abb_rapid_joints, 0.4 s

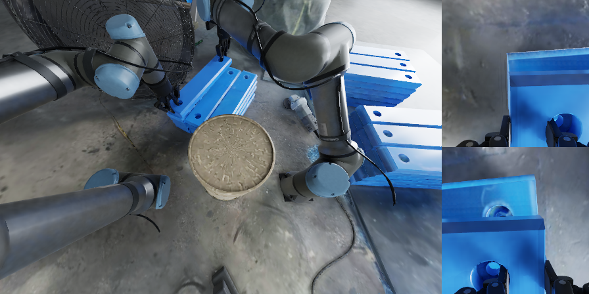R joints -56 -140 -36 -95 90 -24, 750 -48 165, 0 0 -100, 85 -53 0, 36. L joints -96 -74 -125 -66 86 -64, 357 201 165, 9 -6 -99, 84 -53 11, 37. Camera -68 -3 630, 42 -3 -91, -3 -100 1
T_ROB_R: MoveAbsJ [-56.0,-140.4,-36.3,-95.0,90.1,-24.3], vmax, fine, tool0;
T_ROB_R: g_MoveTo 36.1;
T_ROB_L: MoveAbsJ [-96.2,-73.8,-125.2,-66.4,86.2,-64.0], vmax, fine, tool0;
T_ROB_L: g_MoveTo 36.8;

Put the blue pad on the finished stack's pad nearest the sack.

T_ROB_R: MoveAbsJ [-57.1,-136.0,-43.7,-92.0,90.2,-23.7], vmax, fine, tool0;
T_ROB_R: g_MoveTo 0.2;
T_ROB_L: MoveAbsJ [-98.5,-74.0,-124.4,-67.0,86.3,-64.9], vmax, fine, tool0;
T_ROB_L: g_MoveTo 0.1;
